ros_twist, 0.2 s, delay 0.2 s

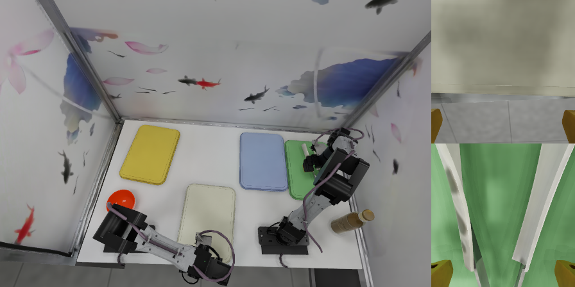R 286 -497 42, -1 0 -100, 7 -100 0, 80. L -108 16 24, 0 1 -100, -8 -100 -1, 93. Camera -136 -27 979, 51 0 -86, 1 -100 1

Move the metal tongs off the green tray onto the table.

right_twist: {linear: {x: 0.001, y: 0.004, z: 0.000}, angular: {x: 0.01, y: 0.02, z: 0.02}}
right_gripper: {position: 0.038}
left_twist: {linear: {x: -0.001, y: 0.002, z: -0.001}, angular: {x: 0.00, y: 0.00, z: 0.00}}
left_gripper: {position: 0.094}
